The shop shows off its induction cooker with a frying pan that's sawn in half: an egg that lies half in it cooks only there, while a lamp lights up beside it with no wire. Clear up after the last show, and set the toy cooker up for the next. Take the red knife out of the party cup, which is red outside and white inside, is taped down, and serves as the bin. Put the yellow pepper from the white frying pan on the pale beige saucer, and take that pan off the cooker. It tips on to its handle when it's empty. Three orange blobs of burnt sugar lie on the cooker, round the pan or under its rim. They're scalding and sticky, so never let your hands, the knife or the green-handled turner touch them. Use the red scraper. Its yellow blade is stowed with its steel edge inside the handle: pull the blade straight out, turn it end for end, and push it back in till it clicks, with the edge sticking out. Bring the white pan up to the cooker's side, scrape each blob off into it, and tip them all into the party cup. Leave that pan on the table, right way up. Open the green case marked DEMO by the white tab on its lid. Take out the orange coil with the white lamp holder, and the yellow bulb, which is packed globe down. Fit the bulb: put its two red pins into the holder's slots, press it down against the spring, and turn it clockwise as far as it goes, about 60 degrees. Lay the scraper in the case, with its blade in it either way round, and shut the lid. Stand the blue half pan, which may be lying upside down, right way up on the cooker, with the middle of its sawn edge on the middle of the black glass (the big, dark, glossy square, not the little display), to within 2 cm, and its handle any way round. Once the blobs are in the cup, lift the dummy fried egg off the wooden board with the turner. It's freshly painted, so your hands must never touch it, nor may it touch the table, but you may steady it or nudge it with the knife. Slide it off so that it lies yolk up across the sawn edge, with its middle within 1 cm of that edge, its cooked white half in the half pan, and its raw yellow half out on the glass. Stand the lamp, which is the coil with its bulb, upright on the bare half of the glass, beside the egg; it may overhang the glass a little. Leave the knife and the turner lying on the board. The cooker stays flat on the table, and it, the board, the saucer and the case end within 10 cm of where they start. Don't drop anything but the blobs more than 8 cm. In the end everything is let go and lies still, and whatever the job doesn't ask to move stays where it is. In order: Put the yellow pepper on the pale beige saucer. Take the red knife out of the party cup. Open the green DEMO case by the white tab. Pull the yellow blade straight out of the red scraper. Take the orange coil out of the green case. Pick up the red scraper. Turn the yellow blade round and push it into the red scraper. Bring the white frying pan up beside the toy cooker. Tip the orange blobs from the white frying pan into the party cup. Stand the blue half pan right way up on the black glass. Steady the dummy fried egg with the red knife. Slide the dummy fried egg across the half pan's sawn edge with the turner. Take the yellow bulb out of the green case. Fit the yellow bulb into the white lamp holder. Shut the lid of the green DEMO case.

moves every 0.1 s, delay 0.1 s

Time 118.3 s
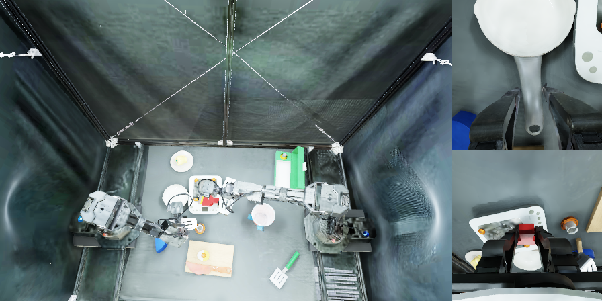C564 R503792330470595505477498403022 L455810317484582555598508517023

R508517499499500495490
R510520499499500494490
R507514500499500496490
R504506500500500498490
R503506500
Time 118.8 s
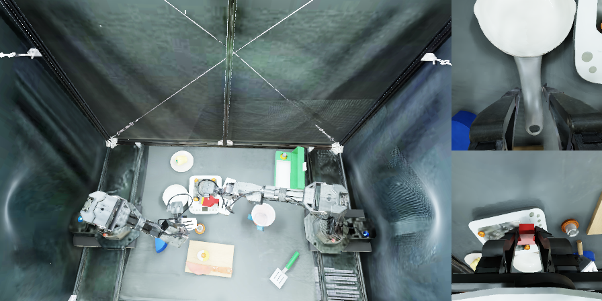C564 R503793330471596505477498403022 L455810317484582555598508517023

R503506500
R503506500
R503506500
R503506500
R503506500
R503506500
R503506499
R502504500
R502504500
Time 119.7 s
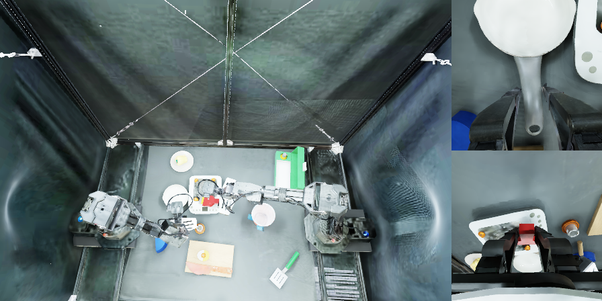C564 R503793330472596505477498403022 L455810317484582555598508517023

R502504500
R502504500
R502504500
R502504500
R502503500
R502502500
hold
